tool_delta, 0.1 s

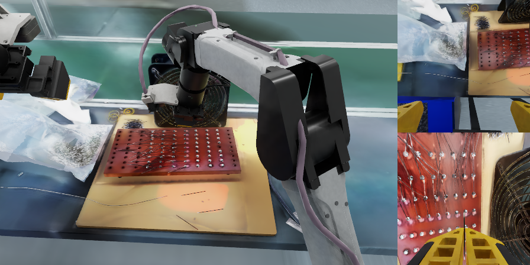R -37 455 500, -19 96 20, 1 -21 98, 0. L -277 266 358, 1 90 44, 100 0 -3, 94. Camera 573, 0 71 71, 100 0 0

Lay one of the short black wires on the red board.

R505496525504496495500 L500500500
